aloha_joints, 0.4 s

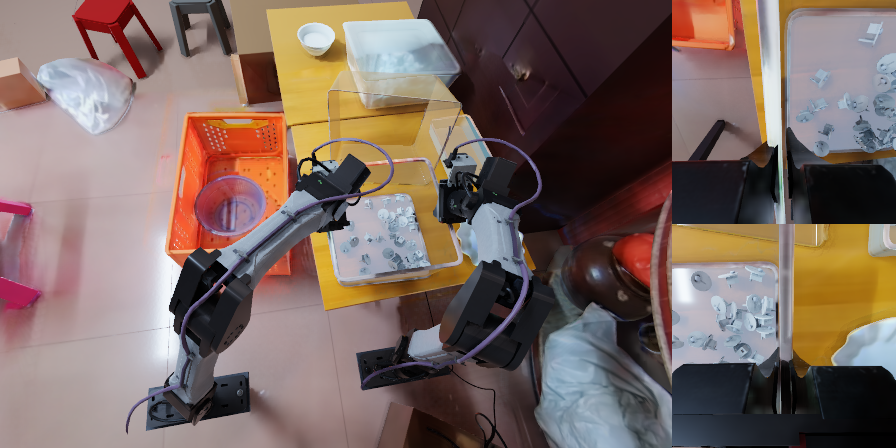R joints -32 91 63 -30 -21 -25, 335 -381 113, 61 5 -79, 0 -100 -6, 7. L joints -46 120 105 -54 -13 -44, 332 -99 111, 40 -9 -91, -1 -100 9, 5. Camera 2 -6 844, 41 -14 -90, -16 -98 8
[-0.811, 2.097, 1.825, -0.941, -0.233, -0.774, 0.06, -0.554, 1.585, 1.096, -0.532, -0.371, -0.432, 0.08]

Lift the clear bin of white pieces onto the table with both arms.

[-0.810, 2.099, 1.819, -0.948, -0.241, -0.793, 0.21, -0.551, 1.588, 1.095, -0.522, -0.386, -0.431, 0.21]
